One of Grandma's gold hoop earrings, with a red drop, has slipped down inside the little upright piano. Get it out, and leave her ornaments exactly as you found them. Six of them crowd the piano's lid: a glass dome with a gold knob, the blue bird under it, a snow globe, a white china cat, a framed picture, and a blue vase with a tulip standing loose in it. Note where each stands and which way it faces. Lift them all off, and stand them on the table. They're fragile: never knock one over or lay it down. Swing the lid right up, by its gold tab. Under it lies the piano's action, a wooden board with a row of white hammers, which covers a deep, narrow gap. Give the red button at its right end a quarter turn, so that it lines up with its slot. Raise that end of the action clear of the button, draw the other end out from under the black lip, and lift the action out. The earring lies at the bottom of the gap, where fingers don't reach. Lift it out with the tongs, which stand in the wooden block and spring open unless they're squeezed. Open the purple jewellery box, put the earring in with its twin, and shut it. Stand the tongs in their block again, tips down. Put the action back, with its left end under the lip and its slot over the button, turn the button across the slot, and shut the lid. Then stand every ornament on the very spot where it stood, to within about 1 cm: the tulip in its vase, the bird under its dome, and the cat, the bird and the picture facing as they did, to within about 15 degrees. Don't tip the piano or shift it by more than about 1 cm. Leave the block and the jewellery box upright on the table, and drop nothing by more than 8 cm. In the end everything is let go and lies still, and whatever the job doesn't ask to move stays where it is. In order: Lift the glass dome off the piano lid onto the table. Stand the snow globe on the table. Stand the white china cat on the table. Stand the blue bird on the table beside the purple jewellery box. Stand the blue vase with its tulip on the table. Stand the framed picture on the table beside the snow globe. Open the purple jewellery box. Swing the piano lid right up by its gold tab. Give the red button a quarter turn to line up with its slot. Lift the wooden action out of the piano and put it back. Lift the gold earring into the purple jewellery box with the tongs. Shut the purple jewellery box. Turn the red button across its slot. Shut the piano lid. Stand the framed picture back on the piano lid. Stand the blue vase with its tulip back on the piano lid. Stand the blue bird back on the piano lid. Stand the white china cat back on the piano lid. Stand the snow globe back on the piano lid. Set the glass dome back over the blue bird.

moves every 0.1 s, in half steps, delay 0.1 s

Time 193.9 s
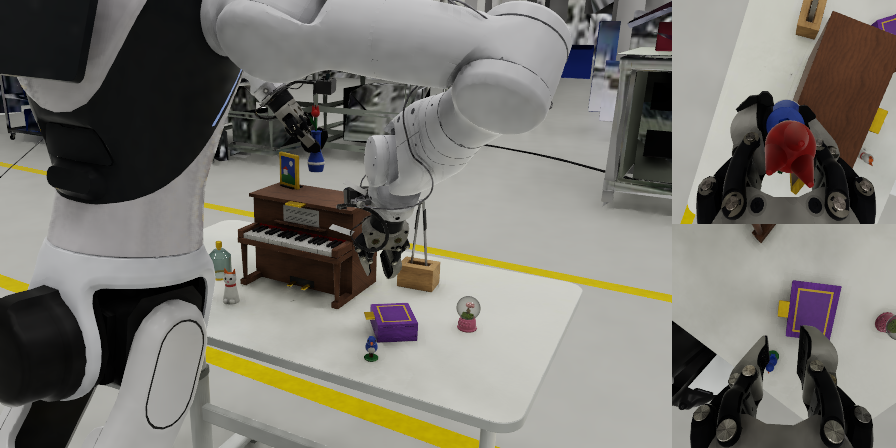C518 R517606521489590541597502523028e546512429 L491569607563577490484500401022e378529584

R493462555502490499500 L487506546501488497490
R491454570504488500500 L483510554502486499490
R493466552504492500500 L484510539500490500490
R492466550504492500500 L484512534500492500490
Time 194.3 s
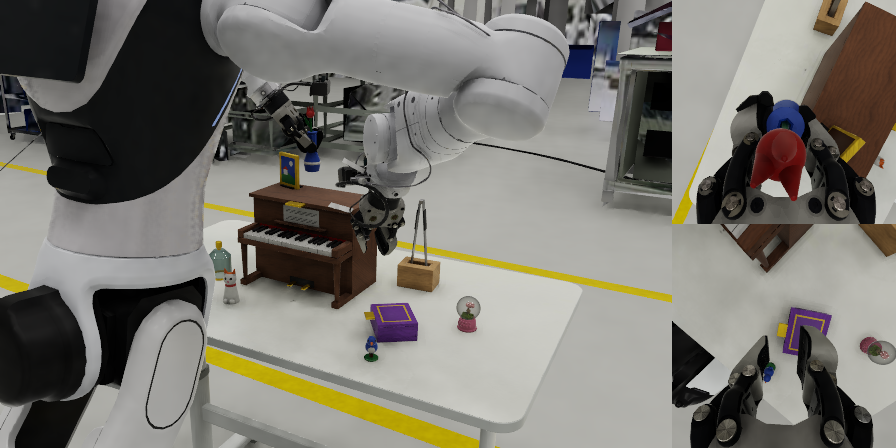C518 R515600530486590541596502529028e547514434 L488570614564577494490500400022e377529584

R485462555503490501500 L480518539500490500490
R484454567504490502500 L474524545500486500490
R489466550503492501500e500526533 L482516531500490500490
R488466551504492500500e499526536 L480520527500490500490
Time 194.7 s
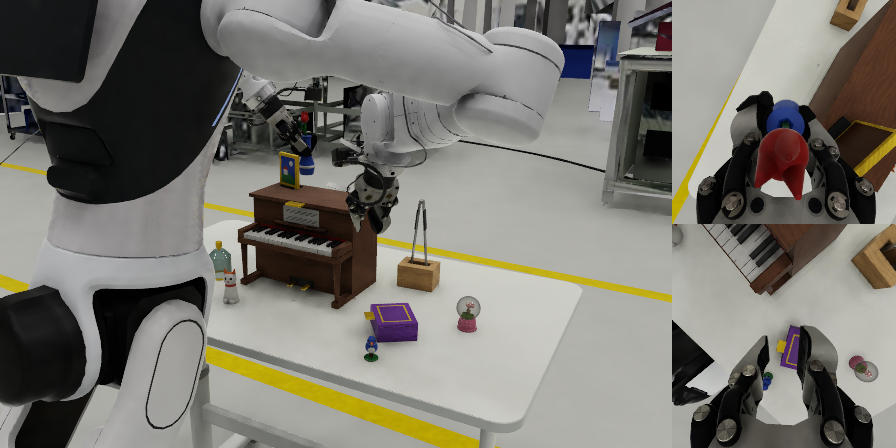C518 R512592541483590541593502536028e549518442 L484575622564577499498500400022e375530584

R478464555503490501500 L476526530500488500490
R475456564503488501500 L467536533500486500490
R484466549503492501500 L477524524500490500490
R484466549503492501500 L476526518500490500490
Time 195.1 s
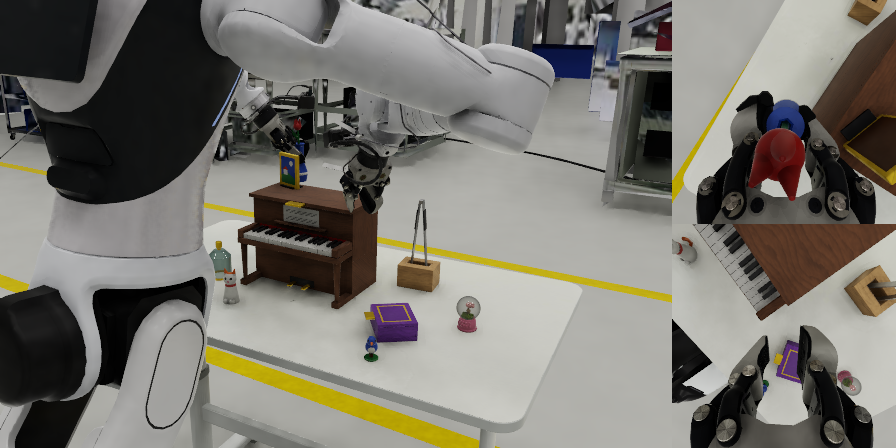C518 R509586550480589540591502542028e549522451 L480580627564577504505500400022e373531583

R477464553503490501500 L475532516502488499490
R471456566506490501500 L467542515500488500490
R480468546503492501500 L478528510500492500490
R477468546503492501500 L478530507500492500490
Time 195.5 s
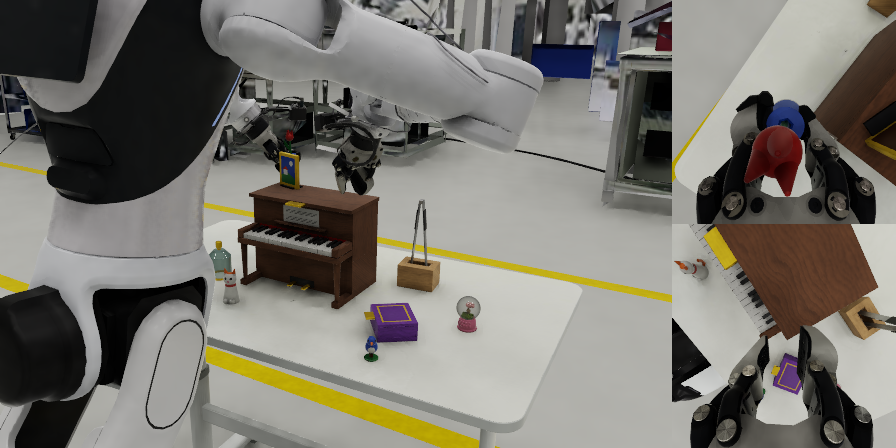C518 R505580559477589540588502547028e549524460 L475586630564577508512500401022e369533581

R474464552503490501500 L477536505500490500490
R466456562503488501500 L471546502500488500490
R477468546503492501500 L481530500500492500490
R474470545503492501500 L482534498500494500490
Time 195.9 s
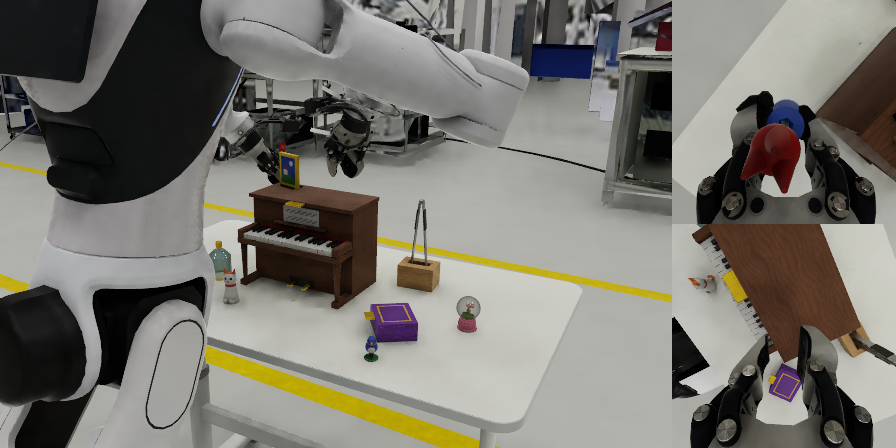C518 R499573569474588539584501554028e547524472 L470595631563577513520500402022e366536579

R469468548503492501500 L482540498500494500490
R461460558504488502500 L474550493498494501490
R472470542503492501500 L482536498
R472470545503492501500 L484538498
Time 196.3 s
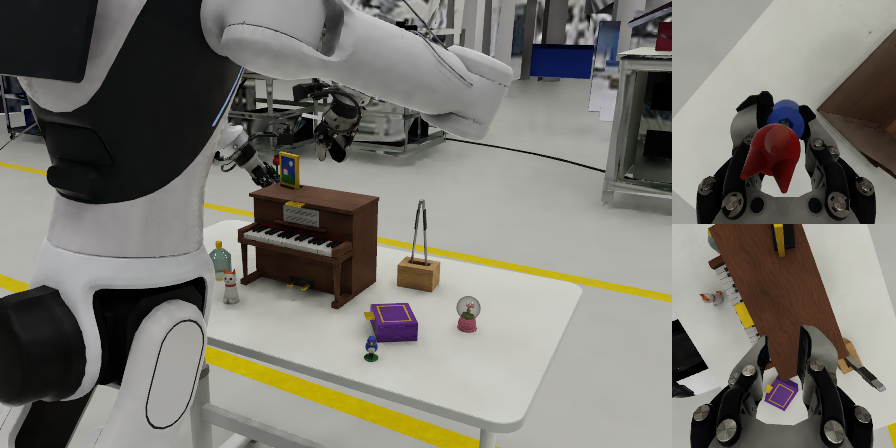C518 R493567578470588538580501559028e544523483 L466602630562577515523500403022e363538577

R463470550503490501500e483472559 L486542497
R459466555503490501500e479466564 L485550491
R473474539502492499500 L490538492
R474482533500494500500 L496532493
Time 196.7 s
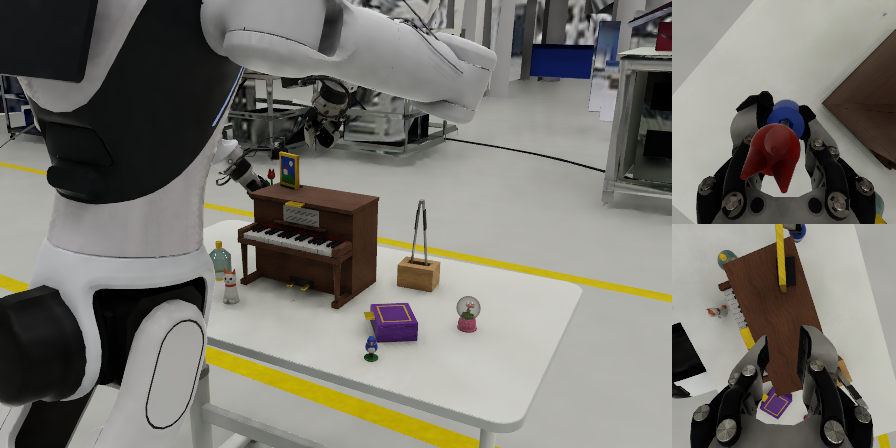C518 R487562587468587537577501564028e541519492 L463611630562577515524500403022e363540575

R475488531 L500530496
R475490528500496500500 L498530494
R479492523e489478524 L498524497
R483494518500496500500e493476519 L499518498
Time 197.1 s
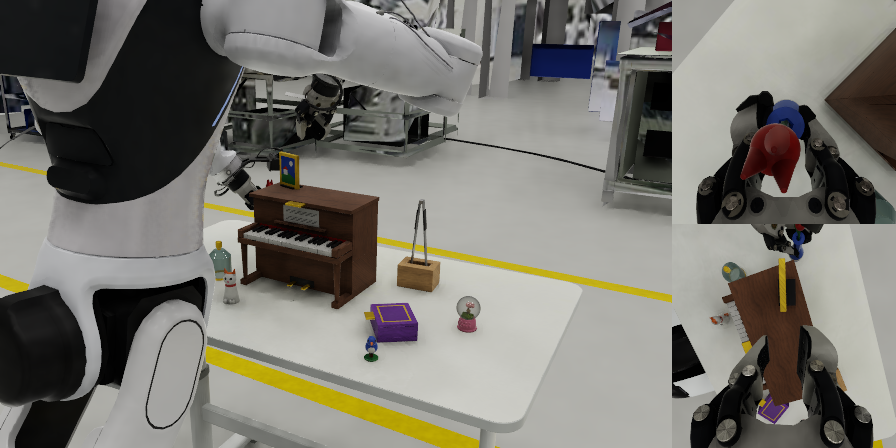C518 R482559592466587536575501567028e537517499 L462617629562577515524500403022e364541574

R491494515 L501514497
R493496512 L501510497
R492500510 L503510498
R489506509 L502510499
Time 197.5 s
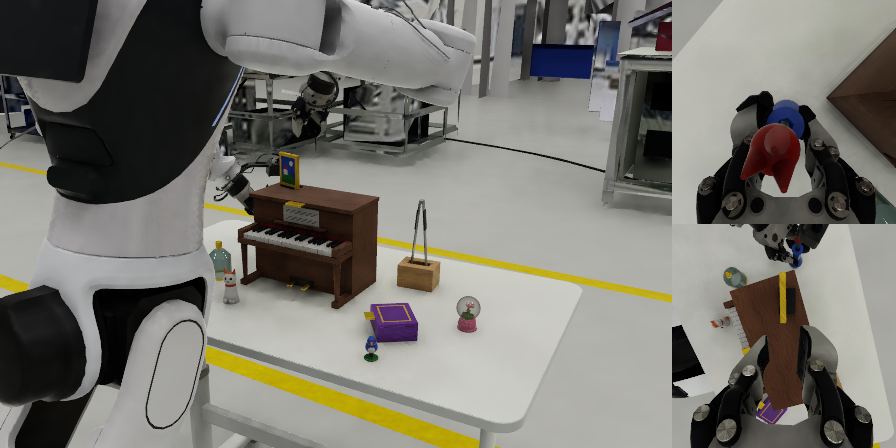C518 R480559595466587536574501568028e536515502 L462620629562577515524500403022e365542574

R489508509 L503512498
R491508508e497490507 L502510499
R496506505e500490504 L503504498
hold
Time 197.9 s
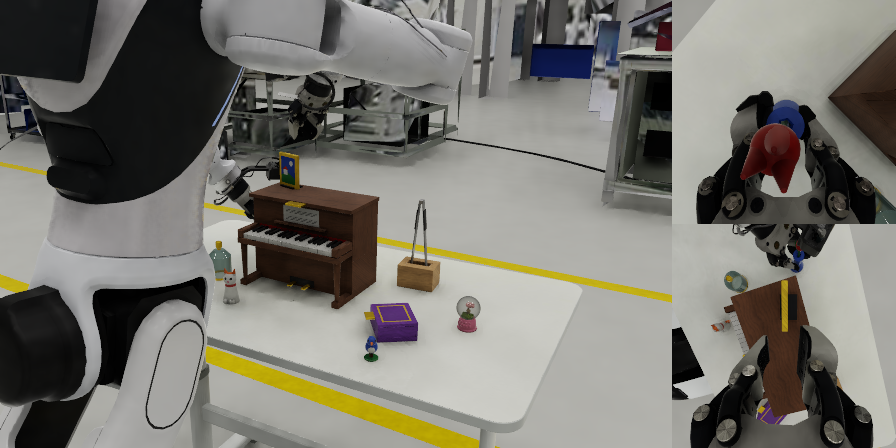C518 R478560596466587536573501568028e535514503 L462622629562577515524500403022e366543573

hold
hold
R494512509 L503504501
R488526515 L503510501
R477548520 L500516500
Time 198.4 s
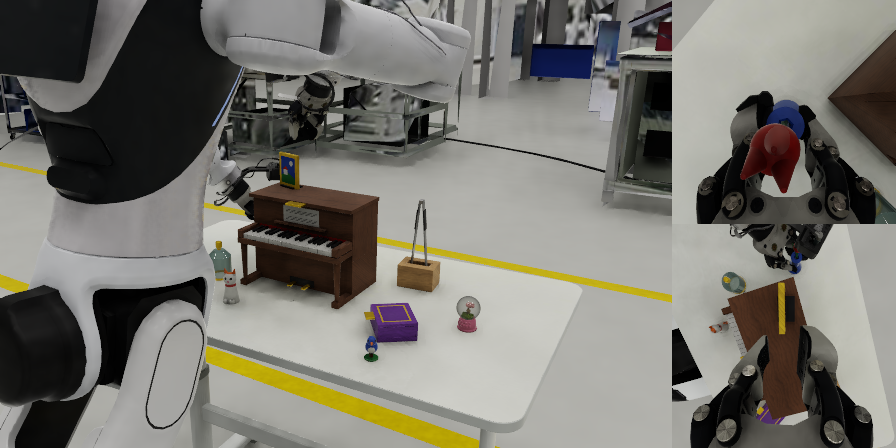C518 R478561598466587536574501568028e534514504 L462623629562577515524500403022e366543573

R473562525 L502520499
R480544513 L502514499
R487532509 L502506499
R487530513 L501504502
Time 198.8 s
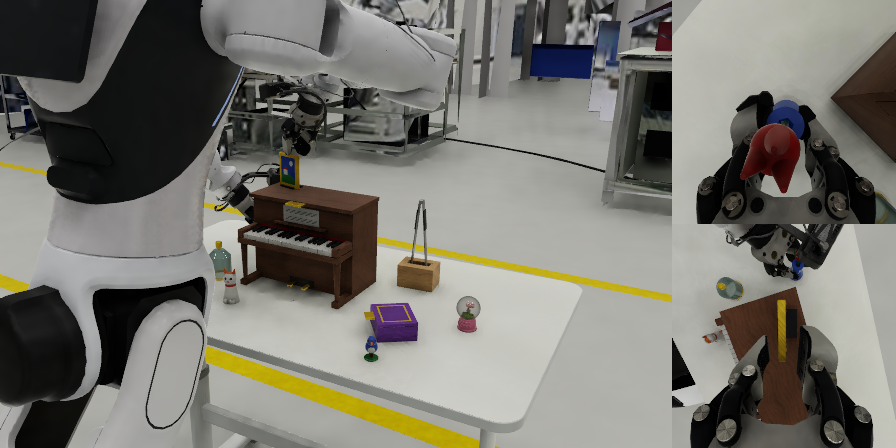C518 R474570602466587536574501568028e530517507 L462626628562577515524500403022e368544573

R487530509 L501504502
R491520504 L501502502
R495510503
R497506502
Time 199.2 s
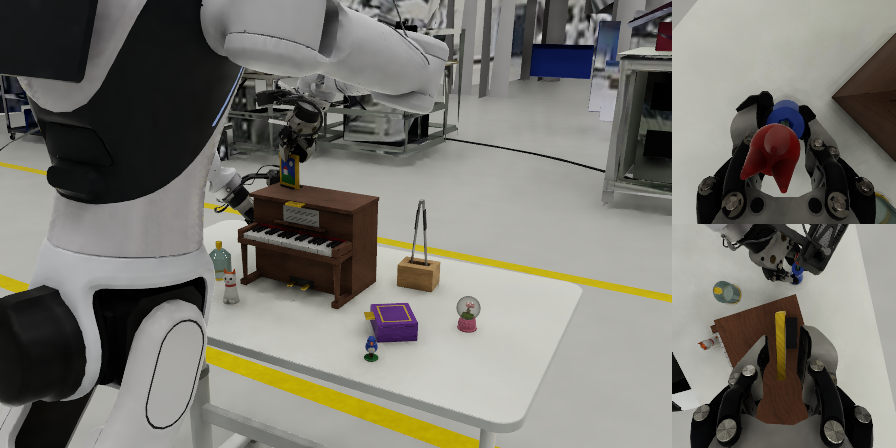C518 R472574604466587536574501568028e527519509 L462626628562577515524500403022e368544573

R497504499502498499472 L503498501502498499519
R499504498502498499472 L503498501502498499519
R498504497500500500485 L501500497500500500515
R501502497498500501493
